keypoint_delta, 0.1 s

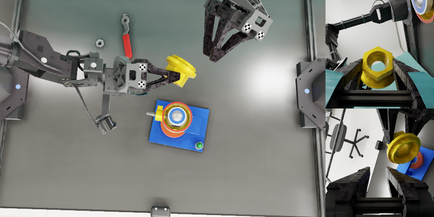R 97 509 198, -47 50 -73, -27 70 66, 25. L 26 575 169, 99 16 -2, -14 95 28, 44. Camera 811, 1 98 18, 100 -1 0

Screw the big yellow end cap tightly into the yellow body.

R504489486522529504510522517 L502482494488516485497539505
